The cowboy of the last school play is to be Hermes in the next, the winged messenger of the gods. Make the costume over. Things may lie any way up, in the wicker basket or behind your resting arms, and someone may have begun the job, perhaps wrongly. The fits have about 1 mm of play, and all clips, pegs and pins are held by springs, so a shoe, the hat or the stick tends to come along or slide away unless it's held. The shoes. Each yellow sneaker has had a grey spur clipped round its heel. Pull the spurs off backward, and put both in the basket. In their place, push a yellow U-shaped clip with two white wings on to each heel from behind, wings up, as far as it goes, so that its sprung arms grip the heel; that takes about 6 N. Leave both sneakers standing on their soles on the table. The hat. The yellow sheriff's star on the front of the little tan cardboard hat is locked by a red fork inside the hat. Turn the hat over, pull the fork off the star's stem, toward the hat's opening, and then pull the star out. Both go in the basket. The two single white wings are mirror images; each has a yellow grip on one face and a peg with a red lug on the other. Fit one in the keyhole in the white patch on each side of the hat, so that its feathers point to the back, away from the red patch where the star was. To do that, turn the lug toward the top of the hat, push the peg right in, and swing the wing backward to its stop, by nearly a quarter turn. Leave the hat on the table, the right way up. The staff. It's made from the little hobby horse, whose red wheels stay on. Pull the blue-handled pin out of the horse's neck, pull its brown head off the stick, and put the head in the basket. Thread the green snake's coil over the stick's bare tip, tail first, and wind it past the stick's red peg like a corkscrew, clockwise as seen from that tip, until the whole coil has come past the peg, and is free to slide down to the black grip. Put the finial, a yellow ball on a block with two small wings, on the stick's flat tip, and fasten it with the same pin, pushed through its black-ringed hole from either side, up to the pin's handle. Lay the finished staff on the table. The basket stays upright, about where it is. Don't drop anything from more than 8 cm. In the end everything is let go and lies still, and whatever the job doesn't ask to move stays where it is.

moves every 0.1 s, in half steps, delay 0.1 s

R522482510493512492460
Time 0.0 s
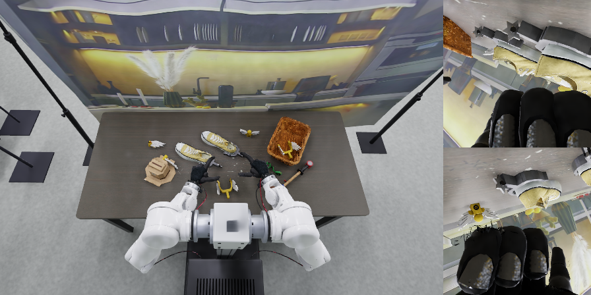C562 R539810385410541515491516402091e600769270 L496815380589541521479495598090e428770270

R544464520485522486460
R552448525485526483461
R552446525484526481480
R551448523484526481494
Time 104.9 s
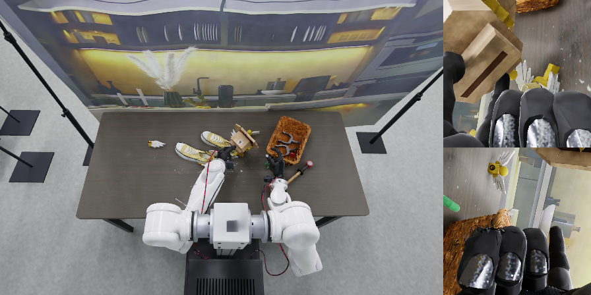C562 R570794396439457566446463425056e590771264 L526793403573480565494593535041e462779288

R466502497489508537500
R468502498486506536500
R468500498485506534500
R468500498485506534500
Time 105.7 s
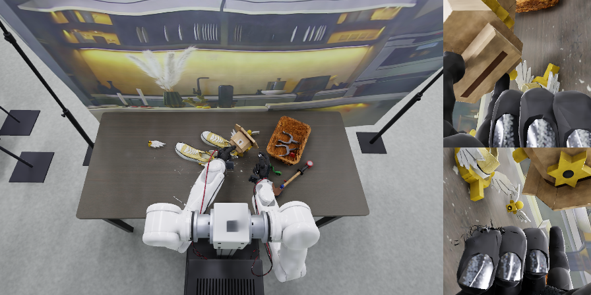C562 R556797394472450582470424443056e574773260 L526793403573480565494593535041e460779289

R469500499483506533500
R485498502491504519500
R489498502493504516500
R487502501491504519500
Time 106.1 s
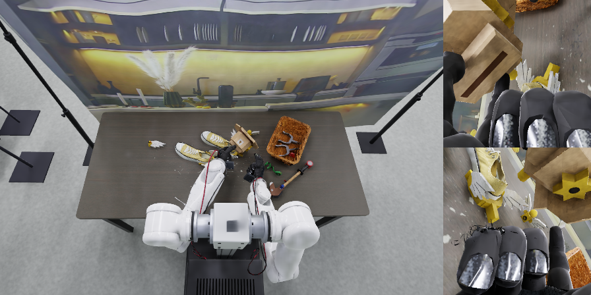C562 R550797394484454587485414452056e567773259 L526793403573480565494593535041e460779289

R485500502491504519500
R494500501494504510500 Le485500506
R494500501494504510500 Le485500506
R491502501492502514500
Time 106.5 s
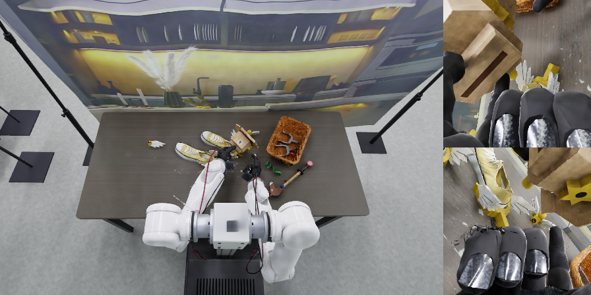C562 R547798394491458590494410457056e562772259 L526793403573480565494593535041e459779290

R489500502492502514500
R492500502494504513500
R495500503494504510500
hold
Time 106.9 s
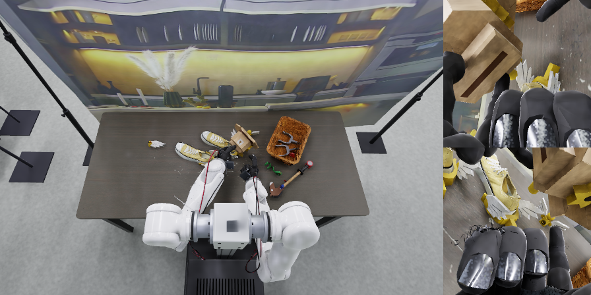C562 R544798394497462593503407462056e558772259 L526793403573480565494593535041e458779290

R504498502
R505500501
R505500501
R505500501
R505500501
R504500502
